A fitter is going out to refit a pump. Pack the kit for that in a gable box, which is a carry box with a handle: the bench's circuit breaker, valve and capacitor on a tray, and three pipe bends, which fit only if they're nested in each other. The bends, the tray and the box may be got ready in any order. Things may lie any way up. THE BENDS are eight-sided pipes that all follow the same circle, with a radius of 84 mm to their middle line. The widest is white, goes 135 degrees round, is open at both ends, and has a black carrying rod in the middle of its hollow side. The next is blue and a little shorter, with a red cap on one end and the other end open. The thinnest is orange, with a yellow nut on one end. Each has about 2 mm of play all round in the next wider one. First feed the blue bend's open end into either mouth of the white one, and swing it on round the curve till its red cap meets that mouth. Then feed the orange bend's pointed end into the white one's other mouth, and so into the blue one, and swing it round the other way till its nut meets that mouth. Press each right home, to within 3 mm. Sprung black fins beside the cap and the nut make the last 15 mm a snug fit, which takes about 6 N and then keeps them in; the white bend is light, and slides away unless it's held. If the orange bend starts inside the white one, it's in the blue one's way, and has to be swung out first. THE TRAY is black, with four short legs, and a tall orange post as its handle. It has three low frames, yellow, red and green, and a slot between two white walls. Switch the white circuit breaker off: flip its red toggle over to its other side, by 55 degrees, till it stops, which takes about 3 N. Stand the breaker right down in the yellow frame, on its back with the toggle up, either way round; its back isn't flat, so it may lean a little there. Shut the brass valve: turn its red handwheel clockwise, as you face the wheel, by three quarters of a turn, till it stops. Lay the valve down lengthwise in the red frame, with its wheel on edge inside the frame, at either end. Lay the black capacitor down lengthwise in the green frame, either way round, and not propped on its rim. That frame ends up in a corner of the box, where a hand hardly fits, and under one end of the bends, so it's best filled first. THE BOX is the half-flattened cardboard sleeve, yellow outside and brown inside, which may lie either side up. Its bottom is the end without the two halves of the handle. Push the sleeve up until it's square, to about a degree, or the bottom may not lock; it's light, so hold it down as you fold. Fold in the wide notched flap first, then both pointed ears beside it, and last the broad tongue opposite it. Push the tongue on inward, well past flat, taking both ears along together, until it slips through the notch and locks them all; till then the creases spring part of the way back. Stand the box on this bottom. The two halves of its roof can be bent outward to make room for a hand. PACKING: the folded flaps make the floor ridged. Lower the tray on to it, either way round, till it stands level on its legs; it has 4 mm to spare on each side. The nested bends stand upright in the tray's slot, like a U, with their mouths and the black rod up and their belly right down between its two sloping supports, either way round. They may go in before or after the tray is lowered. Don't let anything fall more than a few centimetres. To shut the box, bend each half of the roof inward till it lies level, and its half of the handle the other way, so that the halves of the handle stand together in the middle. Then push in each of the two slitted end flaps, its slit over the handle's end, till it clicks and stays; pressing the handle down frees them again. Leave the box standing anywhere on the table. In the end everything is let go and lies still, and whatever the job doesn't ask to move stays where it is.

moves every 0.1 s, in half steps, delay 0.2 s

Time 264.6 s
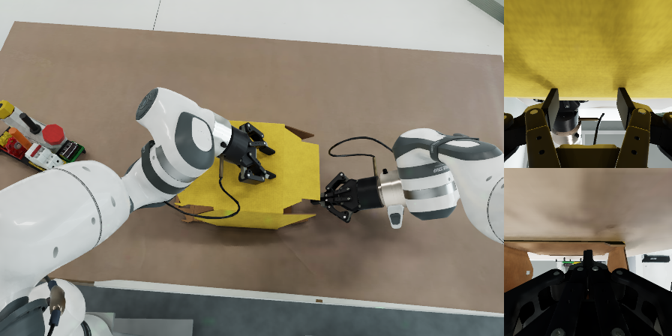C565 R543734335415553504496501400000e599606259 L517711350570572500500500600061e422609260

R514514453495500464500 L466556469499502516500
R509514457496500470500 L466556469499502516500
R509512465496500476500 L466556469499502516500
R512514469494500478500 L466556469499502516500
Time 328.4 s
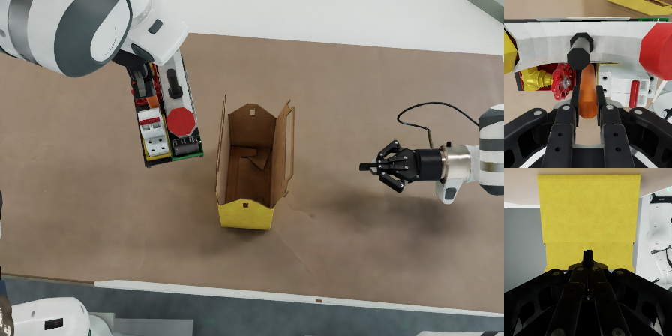C565 R568708348402518506494500400000e610609266 L460642355495599512522513403019e415608242

L606458498506522494490
L604458500506522496490
L602458502506522496490
L592458503506520496490
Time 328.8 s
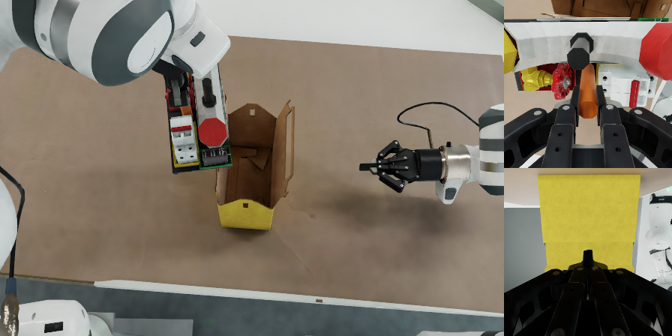C565 R568708348402518506494500400000e610609266 L473642352498599512514512402019e414607245

L587460505506518496490
L577460506506516496490
L569462507506516494490
L551460510504512494490
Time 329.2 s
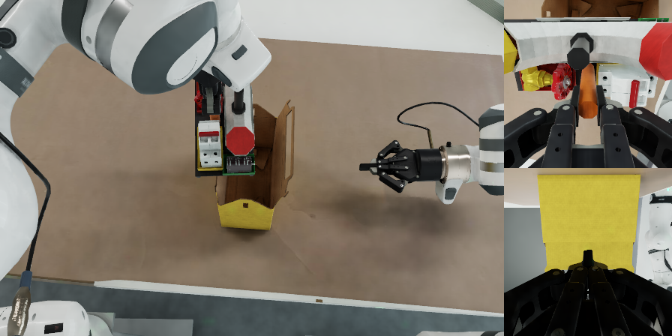C565 R568708348402518506494500400000e610609266 L488642349497599514503514401019e415607251

L543462511504510494490
L537462511504508494490
L535464509504508494490
L533464508504508494490
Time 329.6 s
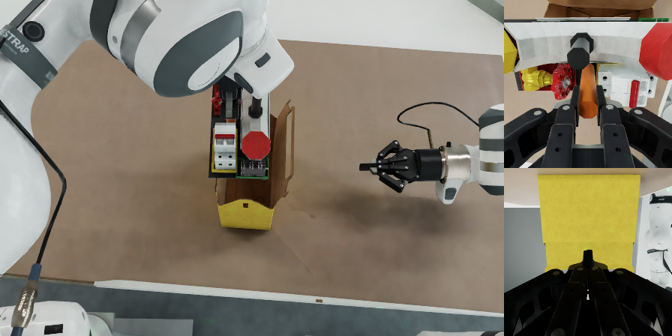C565 R568708348402518506494500400000e610609266 L494643348497599515498515401019e415607255

L529464508504508494490
L527464508504506494490
L527466510506506494490
L527468510506506494490
